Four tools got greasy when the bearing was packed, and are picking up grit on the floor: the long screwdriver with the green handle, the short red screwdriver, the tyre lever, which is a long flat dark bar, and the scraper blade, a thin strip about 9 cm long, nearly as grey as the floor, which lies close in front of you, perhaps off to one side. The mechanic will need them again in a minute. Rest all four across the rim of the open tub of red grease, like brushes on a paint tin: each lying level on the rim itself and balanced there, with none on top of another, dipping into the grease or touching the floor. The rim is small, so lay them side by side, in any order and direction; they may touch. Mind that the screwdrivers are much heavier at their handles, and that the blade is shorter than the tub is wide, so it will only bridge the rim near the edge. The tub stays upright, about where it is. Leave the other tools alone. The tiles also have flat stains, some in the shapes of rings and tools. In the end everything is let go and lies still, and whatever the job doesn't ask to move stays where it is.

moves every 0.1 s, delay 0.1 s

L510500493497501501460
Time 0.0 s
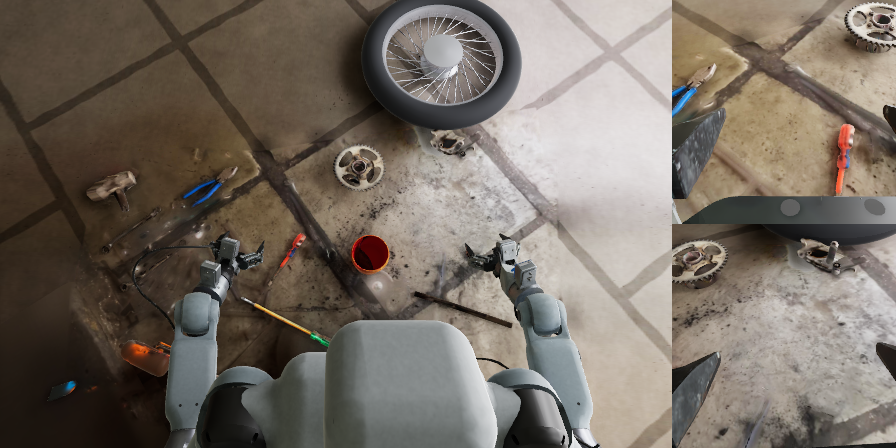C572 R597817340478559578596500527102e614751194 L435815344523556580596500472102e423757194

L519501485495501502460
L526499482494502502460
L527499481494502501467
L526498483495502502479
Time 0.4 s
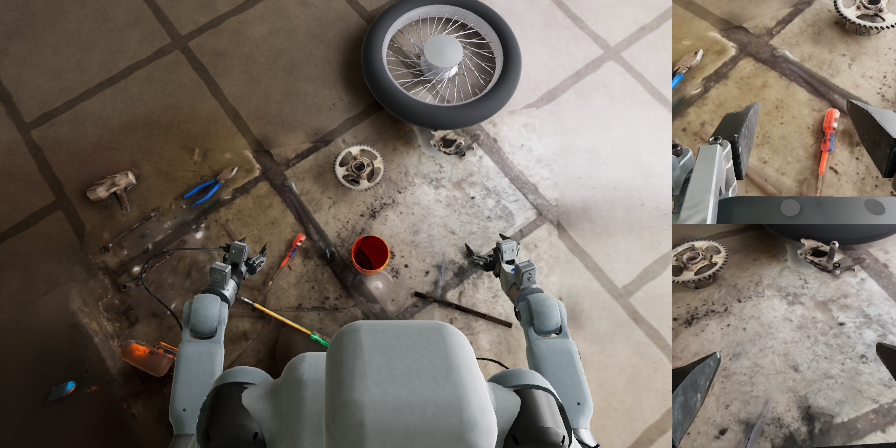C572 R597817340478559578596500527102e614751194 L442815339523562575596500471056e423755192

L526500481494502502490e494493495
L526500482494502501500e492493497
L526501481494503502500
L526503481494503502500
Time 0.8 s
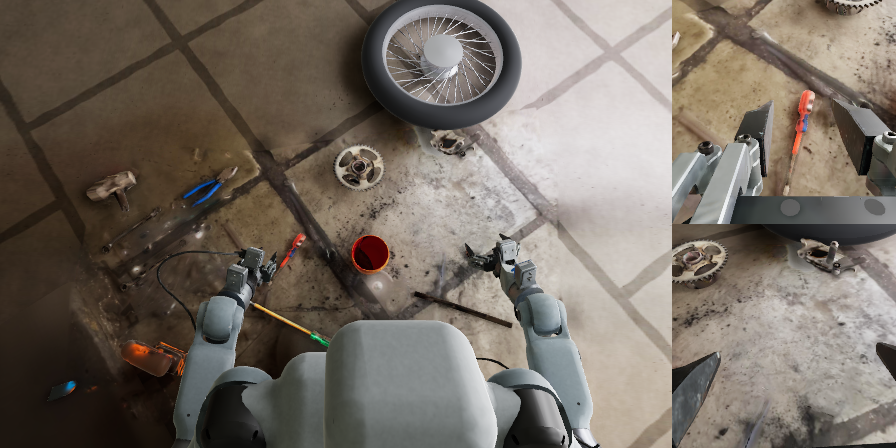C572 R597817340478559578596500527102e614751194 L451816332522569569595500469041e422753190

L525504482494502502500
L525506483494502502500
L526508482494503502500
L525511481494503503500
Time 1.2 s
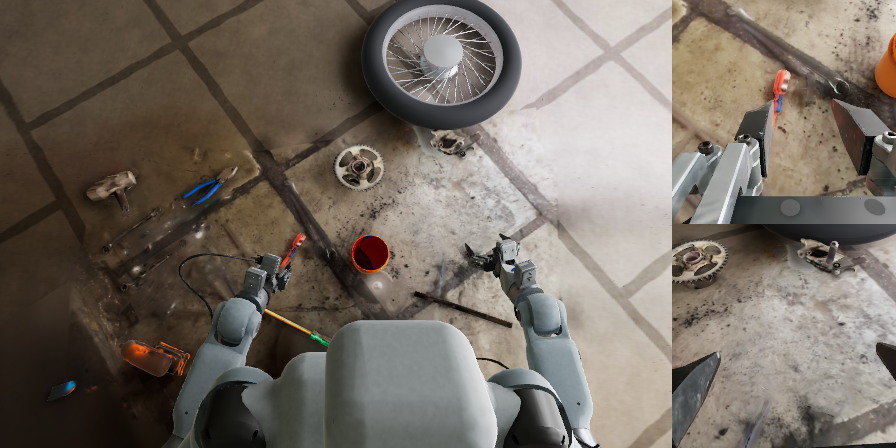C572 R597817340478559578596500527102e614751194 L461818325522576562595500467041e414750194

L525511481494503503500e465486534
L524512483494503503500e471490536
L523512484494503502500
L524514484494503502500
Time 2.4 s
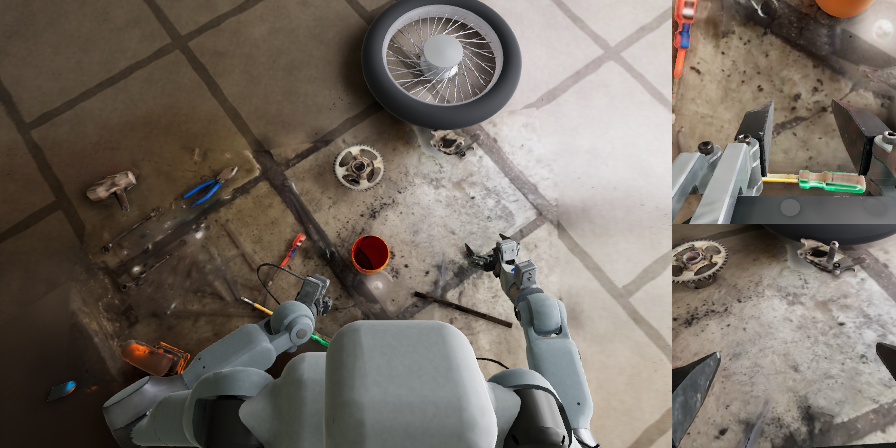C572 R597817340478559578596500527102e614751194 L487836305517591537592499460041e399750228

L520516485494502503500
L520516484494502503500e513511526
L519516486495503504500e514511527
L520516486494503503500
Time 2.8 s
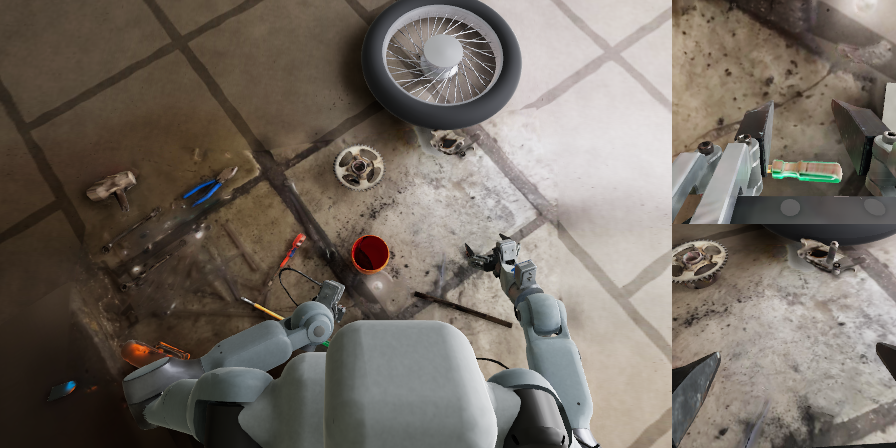C572 R597817340478559578596500527102e614751194 L495842299513595529591500458041e404755238

L520516485494502503500
L518516486495502504500
L519516484494502503500e520510521
L519516485494502503500e520509521
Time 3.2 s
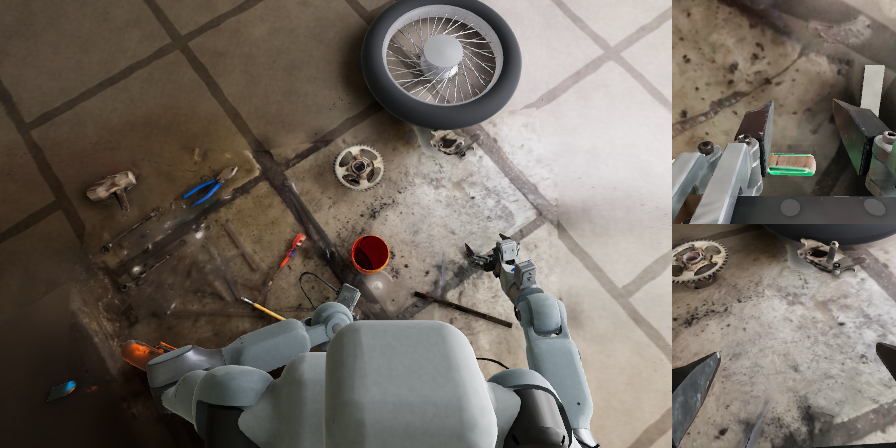C572 R597817340478559578596500527102e614751194 L504849292510598520590499455041e413761245

L518516487495502504500
L519516486495502504500
L518517485494502504500e524508520
L516516486495502503500e520504525
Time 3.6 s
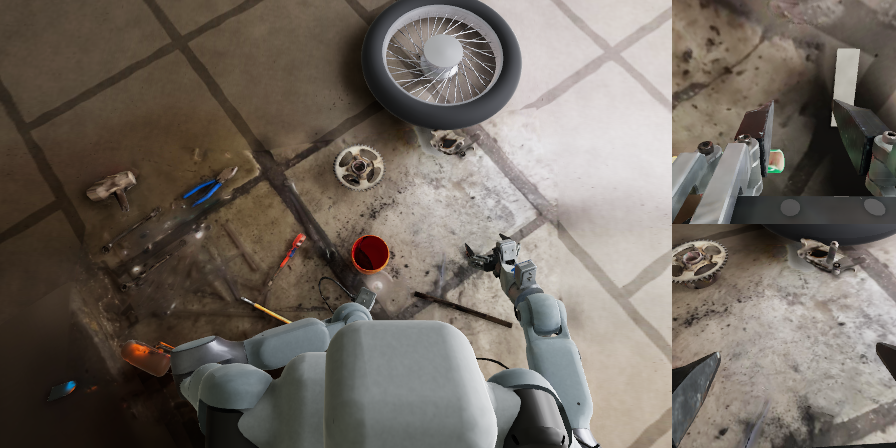C572 R597817340478559578596500527102e614751194 L512855286506599511588499453041e422766251

L512513492497502503500
L510510491497501503500
L506506495e509497520
L505505496498501501500e506494526
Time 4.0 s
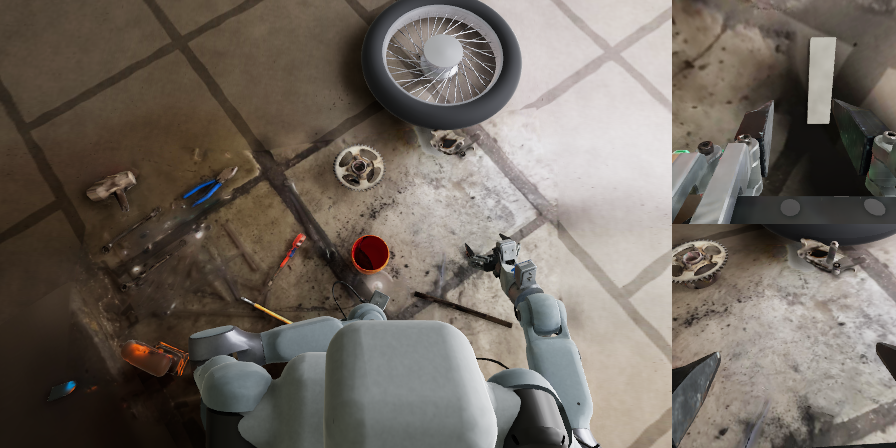C572 R597817340478559578596500527102e614751194 L518860281503600505588500452041e429767257

L503505499499502502500
L506505497499501502500
L505505494498501501500e508495519
L504505495e507492525
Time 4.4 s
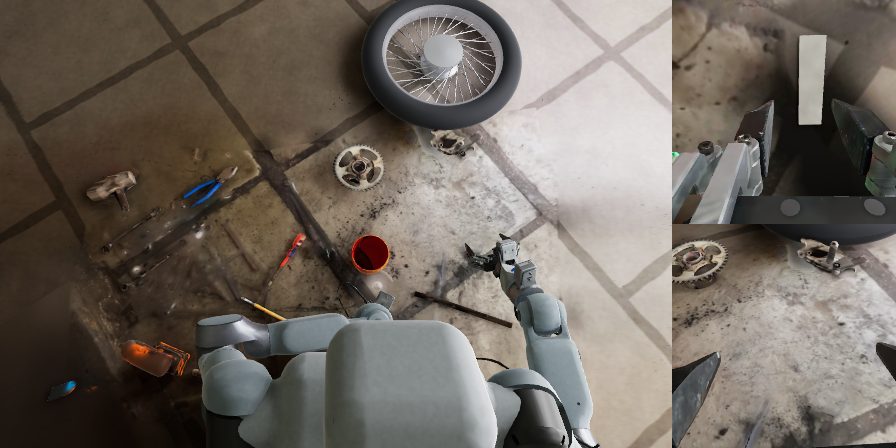C572 R597817340478559578596500527102e614751194 L520861280502600503587500451041e431766264

L503504501500501502500
L505504497
L503503497499501501500e507493518
L500502498e503492518
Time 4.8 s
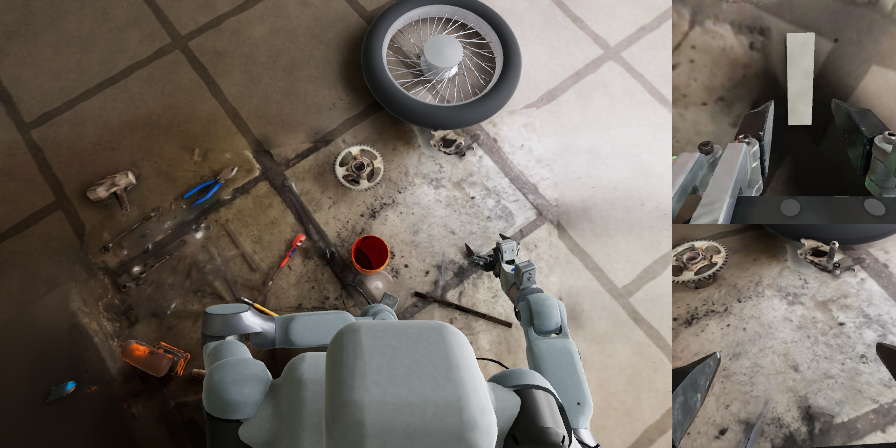C572 R597817340478559578596500527102e614751194 L522863278501600501587500451041e434765270

L500500504
hold
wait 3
L501510500
L502518501
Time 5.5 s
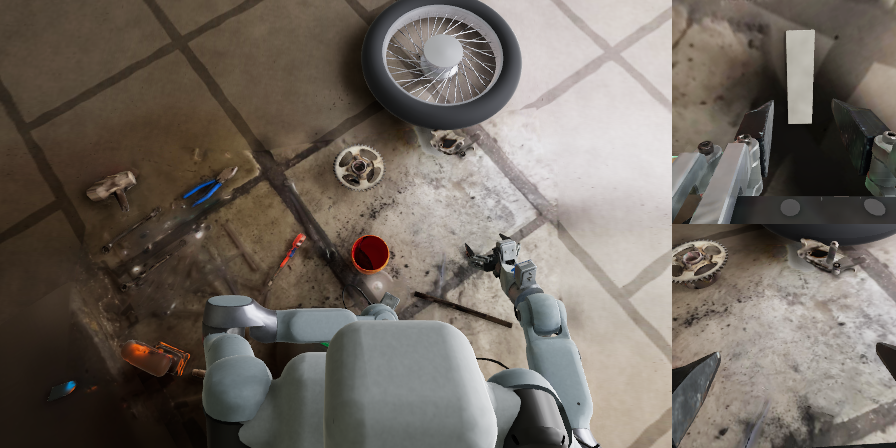C572 R597817340478559578596500527102e614751194 L522864279500600501587500450041e435763274

L500520501e508496511
L499513500e506493515
L498509504
L499509502
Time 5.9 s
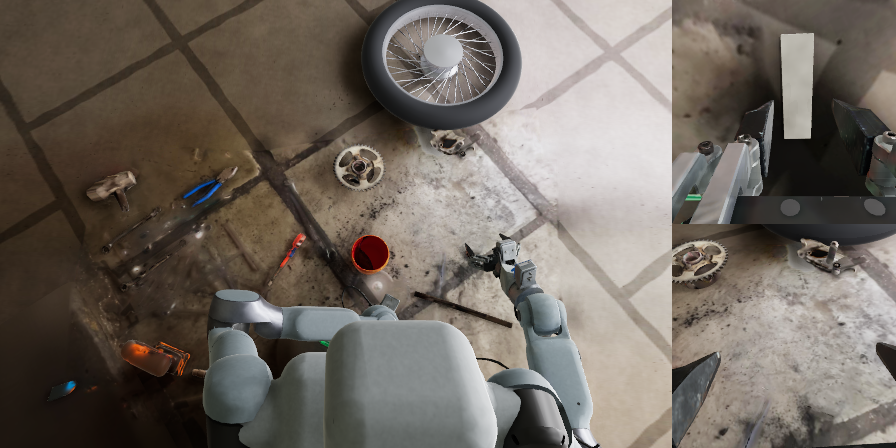C572 R597817340478559578596500527102e614751194 L523870279500600501587500450041e438762277

L499509500
L499509500e504496508
L499508499e505495510
L499506503
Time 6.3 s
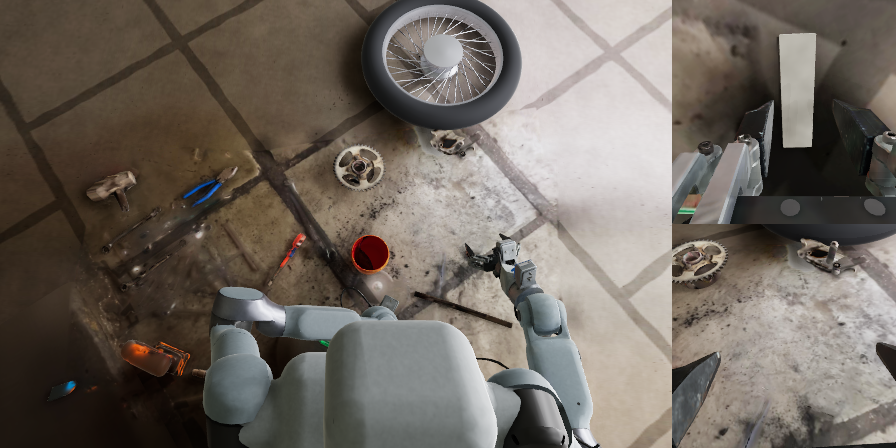C572 R597817340478559578596500527102e614751194 L523874278500600501587500450041e439762278

L499505502
L500506501
L500504500
hold
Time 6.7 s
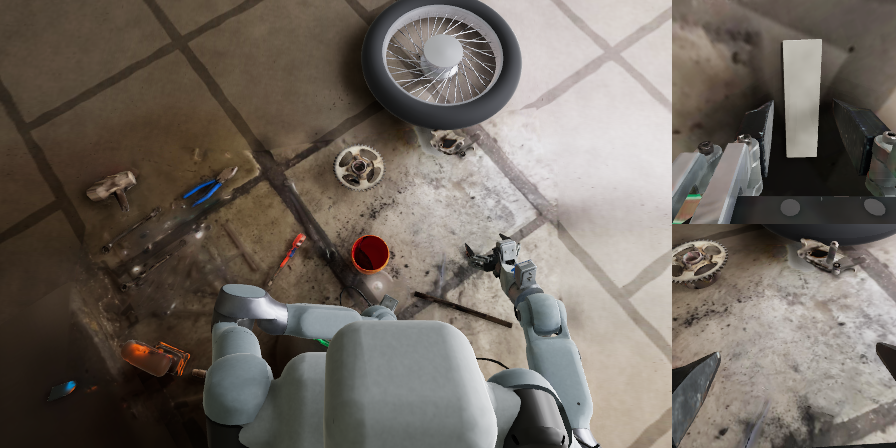C572 R597817340478559578596500527102e614751194 L522876279500600501587500450041e440761280

hold
hold
L499501499500499500460
L499501499500499500460
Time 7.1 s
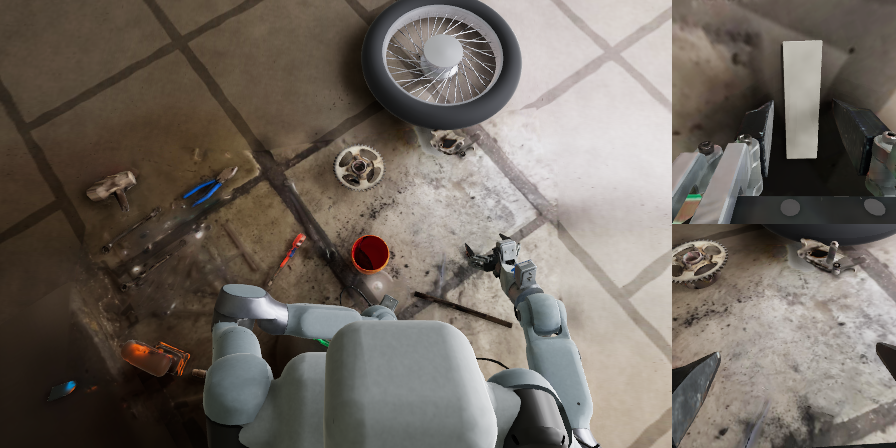C572 R597817340478559578596500527102e614751194 L523876279500600501587500450035e440761280

L498500501500500500472
L498500501500500500477
L498500501500500500477
L499500501500500500477
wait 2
L499485501
L499470501
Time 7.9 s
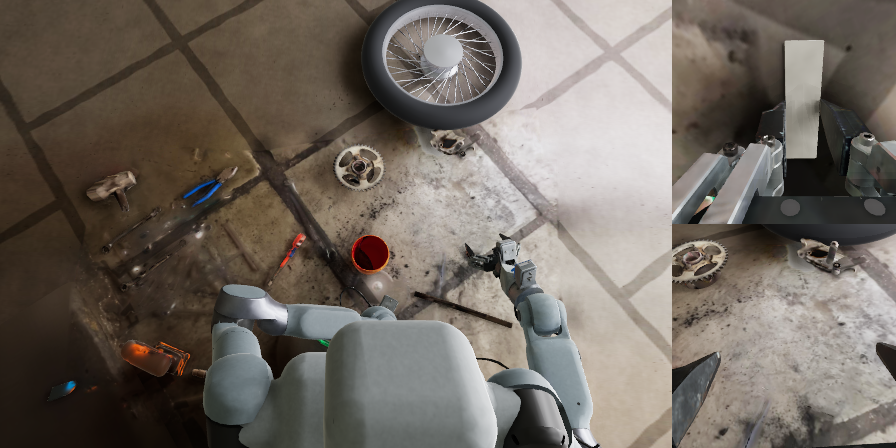C572 R597817340478559578596500527102e614751194 L522875279500600501587501451024e440761280

L505463521500503499490
L506464539500505498490
L502465554502505499490
L500465552501505499490e498465538
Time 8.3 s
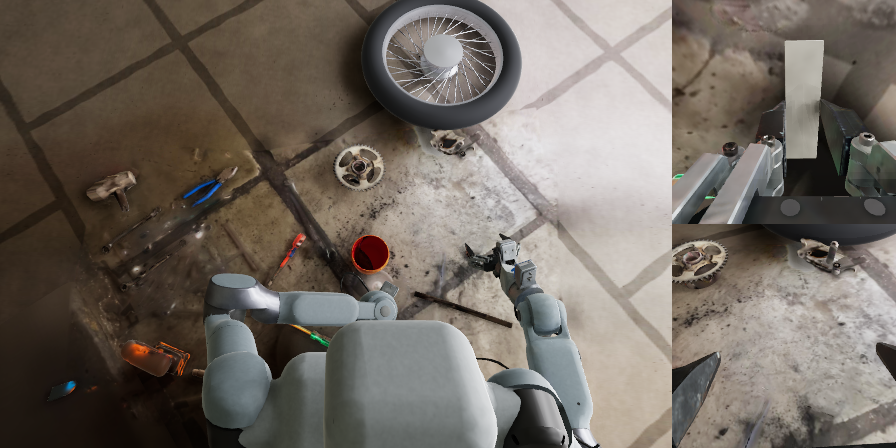C572 R597817340478559578596500527102e614751194 L520863288499600500584501446024e436755286

L502469545501505498490e500463538
L499473544502505500490
L499480531500504500490
L501484529501504499490
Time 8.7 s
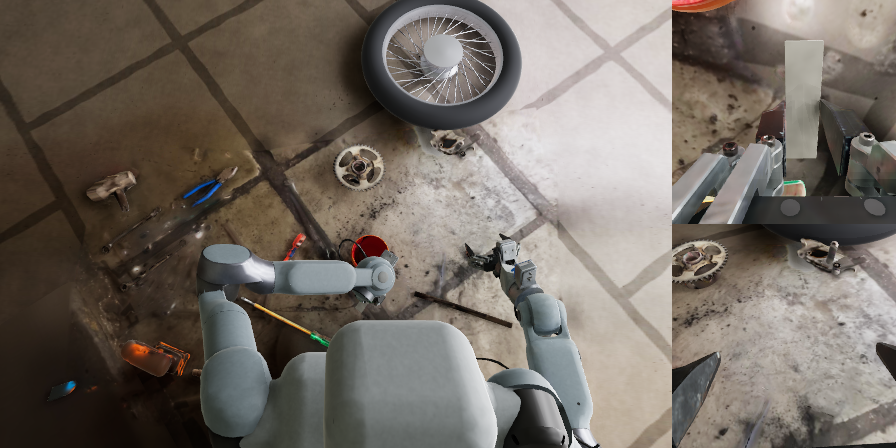C572 R597817340478559578596500527102e614751194 L519851306500600500581500441024e435743299

L501487529501503499490e506471523
L501488529500503500490e509467526
L499489533501504501490
L500492530501503500490
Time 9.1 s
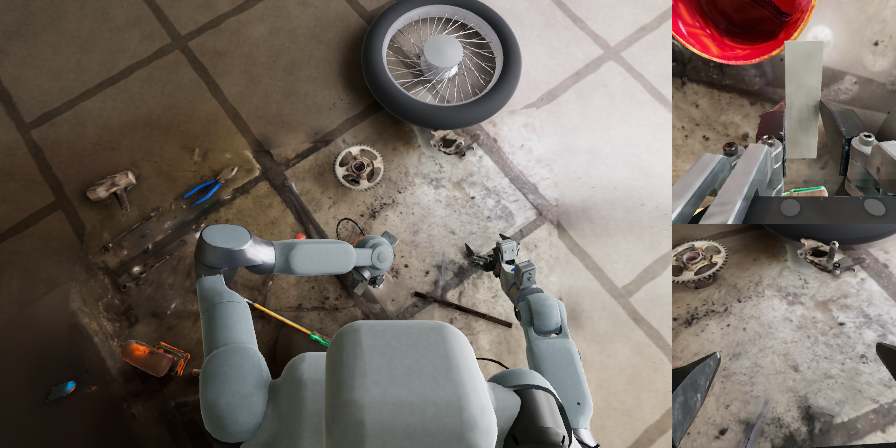C572 R597817340478559578596500527102e614751194 L518846317500600500578500437024e436733306

L499494529501503500490
L499495530501503500490e519460523
L498496532501503501490e522461521
L496498534501504501490
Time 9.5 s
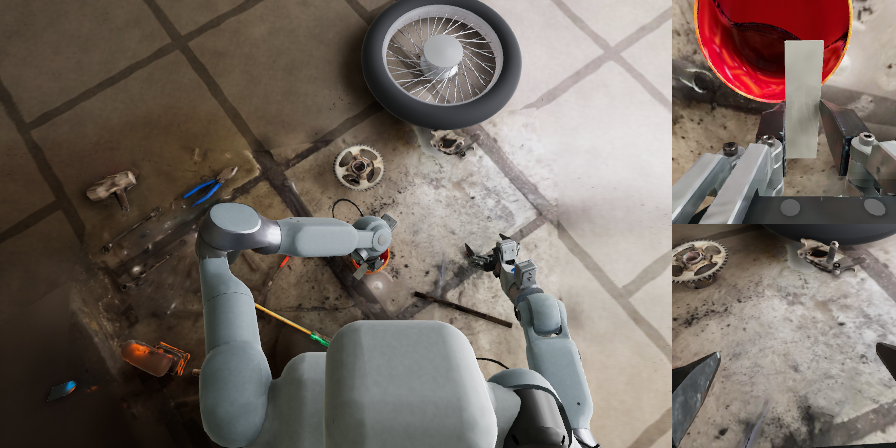C572 R597817340478559578596500527102e614751194 L518844329501600500575499434024e441721314

L496499530501503501490
L496499525501502501490e520477510
L500499519e519480508
L499499513
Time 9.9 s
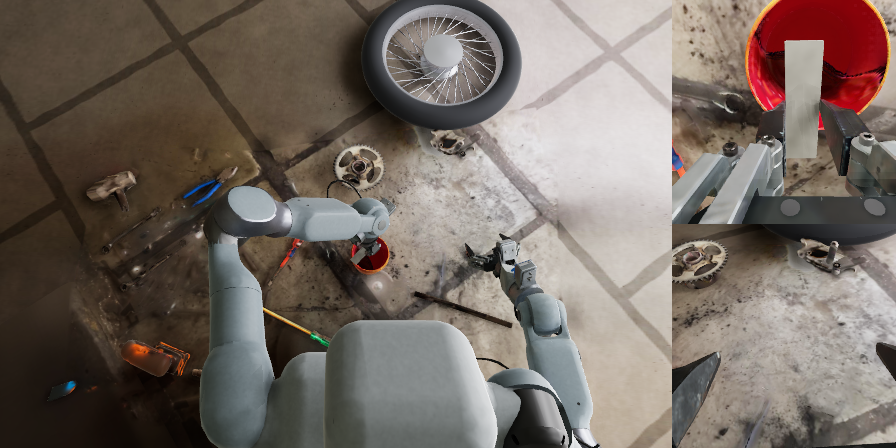C572 R597817340478559578596500527102e614751194 L516844339501600500573499431024e448711319

L499500510501502500490
L502500508
L502499508e514488504
L502499507e516486504
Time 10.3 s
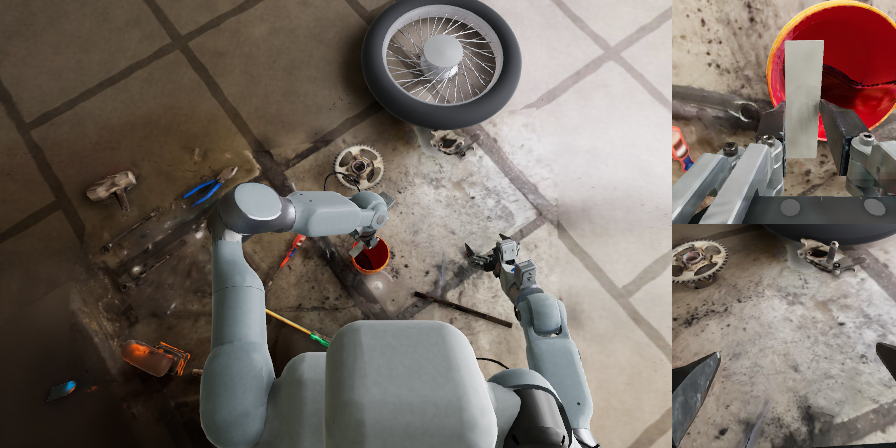C572 R597817340478559578596500527102e614751194 L515844343501600500572500430024e451708320

L500499509500502501490
L500500508
L502499508
L502499504
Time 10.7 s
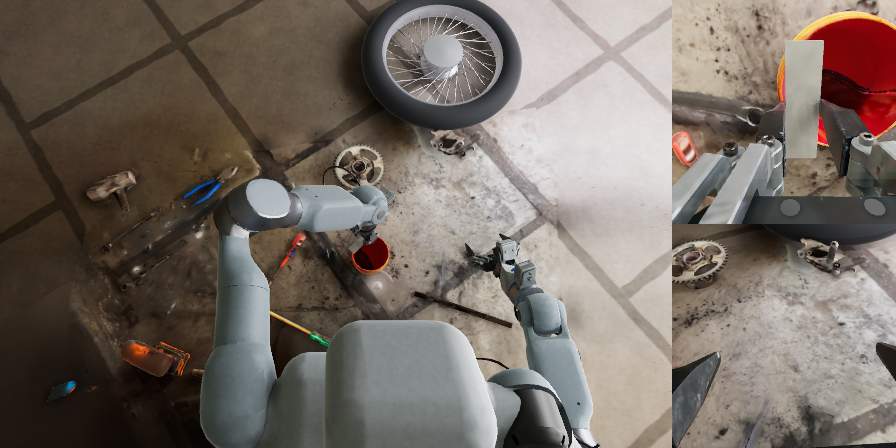C572 R597817340478559578596500527102e614751194 L515844347500600500571500430024e455705321

L502500501e507493502
L503500498e507493501
L502499500
L502499499
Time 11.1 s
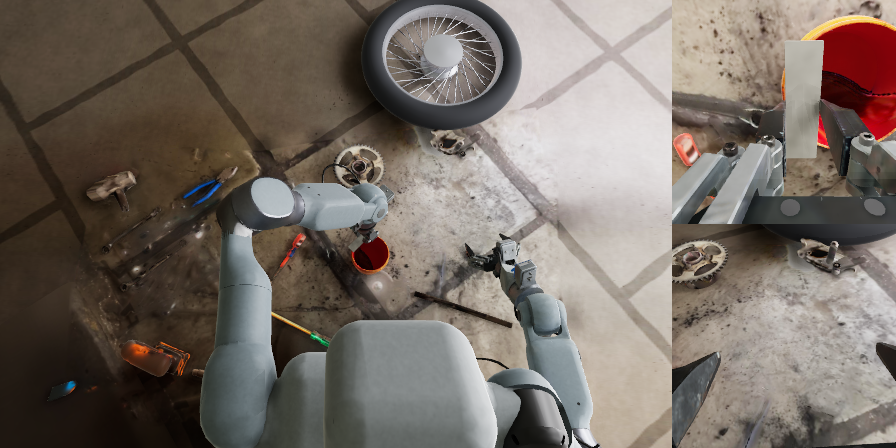C572 R597817340478559578596500527102e614751194 L515844348500600500571500430024e456704321

L503499499
L502499499
L502500499
hold
hold
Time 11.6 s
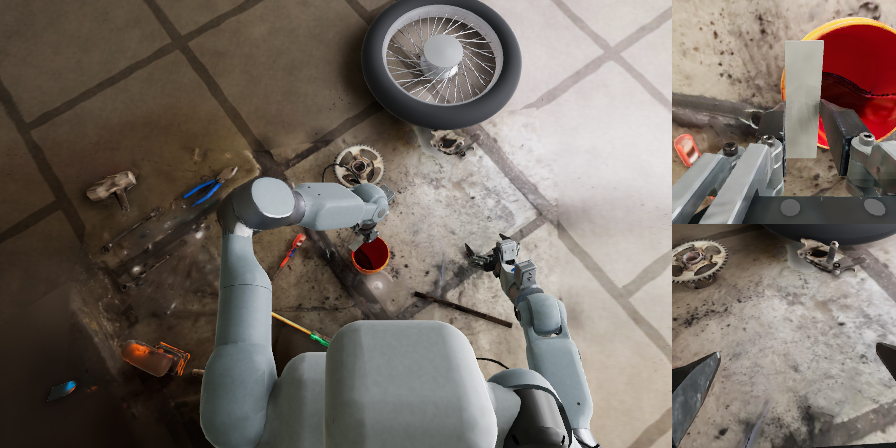C572 R597817340478559578596500527102e614751194 L515844348500600500571500429024e457704321

hold
L499506500
L499510499
L498511499
L498510499
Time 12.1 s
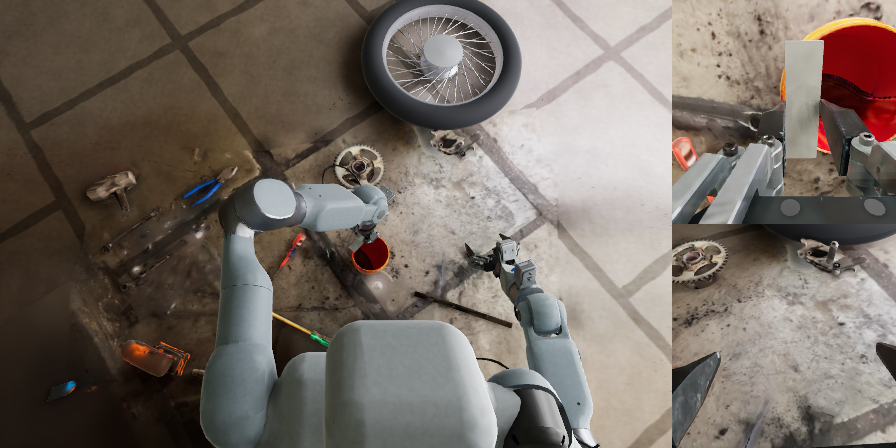C572 R597817340478559578596500527102e614751194 L515846347500600500571500429024e457705321

L498509500
L498508499
L499507499e506501500
L500508500e507501500
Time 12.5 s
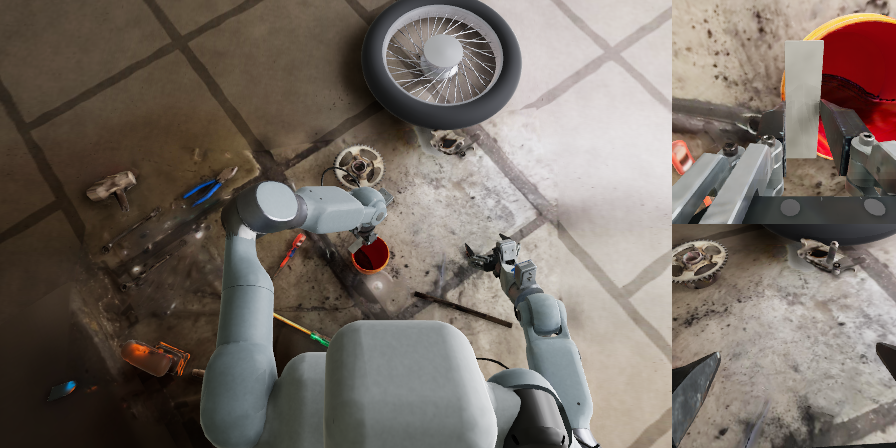C572 R597817340478559578596500527102e614751194 L515849347500600500571500429024e458707320

L499505501
L499502501
hold
hold
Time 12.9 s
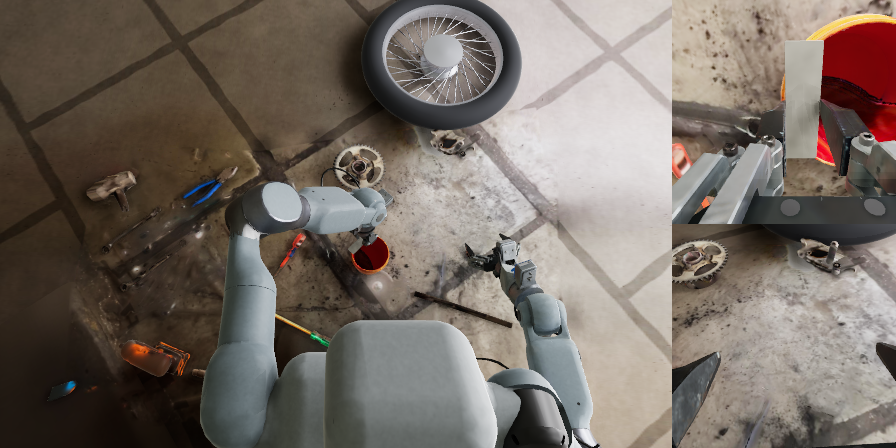C572 R597817340478559578596500527102e614751194 L515851347500600500571500429024e460707320

hold
L499501499500501500514
L499500500500501500511
L500500500500500500509
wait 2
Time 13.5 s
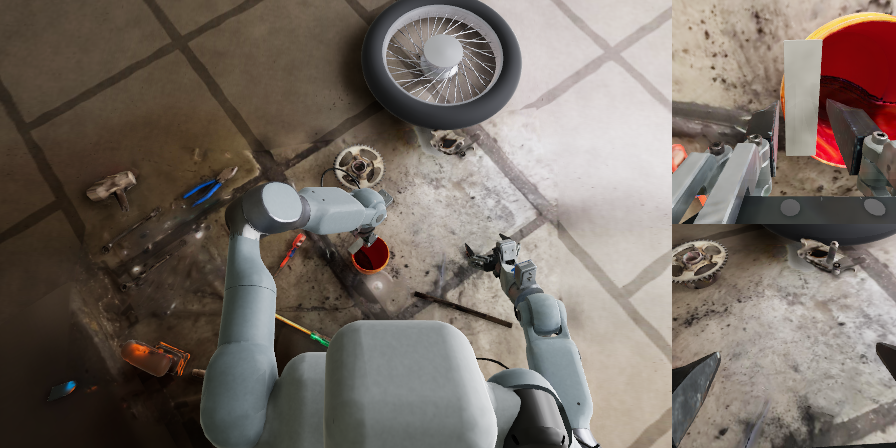C572 R597817340478559578596500527102e614751194 L515851347500600500570500429033e459707320

hold
L500485500
L500470500
L495469493501506499500
L489477482501512499500
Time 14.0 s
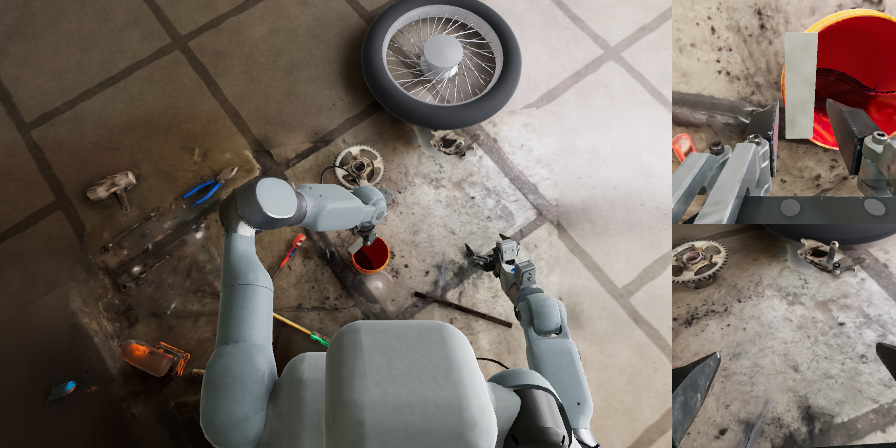C572 R597817340478559578596500527102e614751194 L514844347500600501569501428033e457702321

L486487471499513500500
L486490471499513500500
L485494473499512500500
L484497473499512500500e496484500
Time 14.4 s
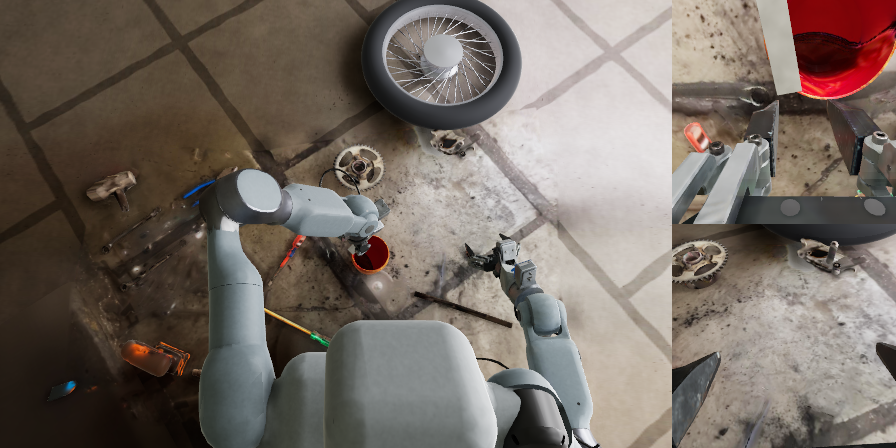C572 R597817340478559578596500527102e614751194 L509838338501600501555501416033e451694322

L485501473499512500500e499487500
L483503475500512501500
L484507474499512501500
L484508474499512500500
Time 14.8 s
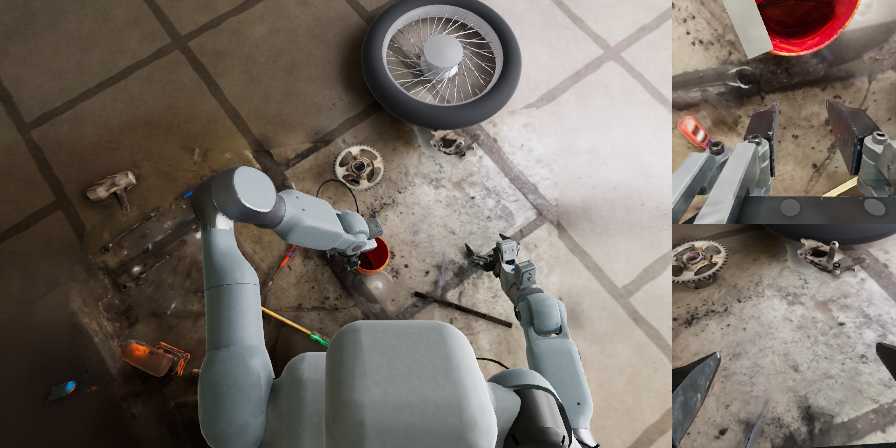C572 R597817340478559578596500527102e614751194 L503839327501600501539501408033e449690321

L485509475499512500500
L484510474499511500500
L485511475500511500500
L484513473499512501500
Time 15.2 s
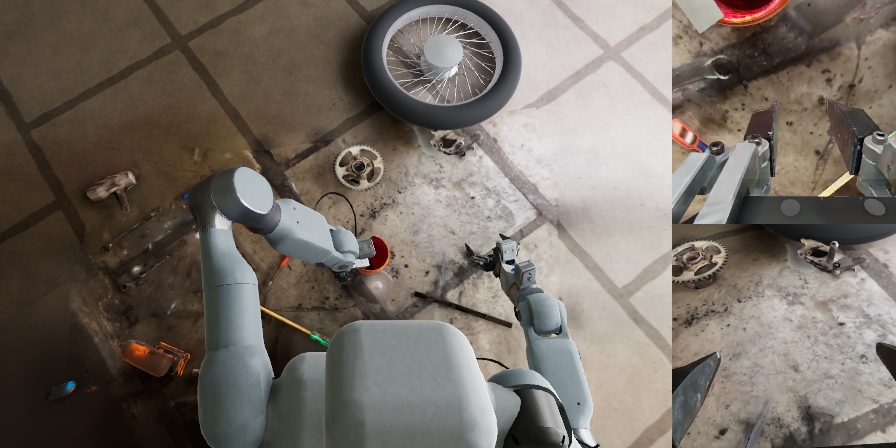C572 R597817340478559578596500527102e614751194 L497843318501600501523501403033e448690321

L484513474499512501500
L485513475499512500500e494511499
L485513474499512500500e492513498
L484513473499511501500
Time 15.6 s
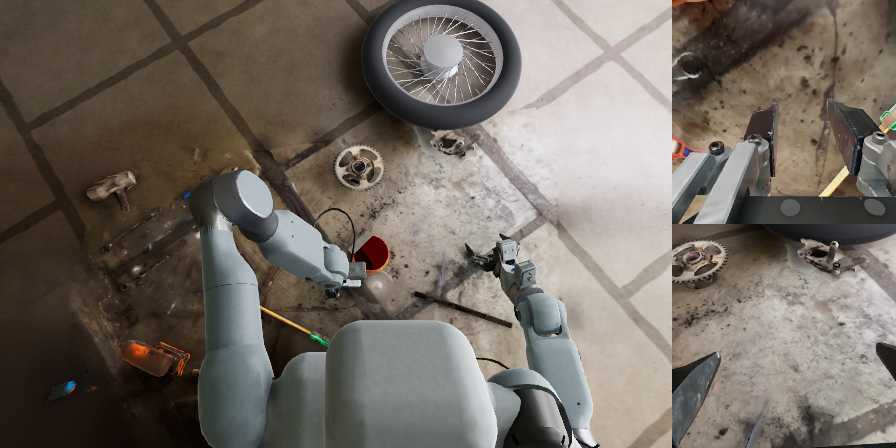C572 R597817340478559578596500527102e614751194 L492848309501600501504501400033e448693321

L485512474499511500500
L486512475499512500500
L485513476499512501500e494515498
L485513475499512501500e492517497
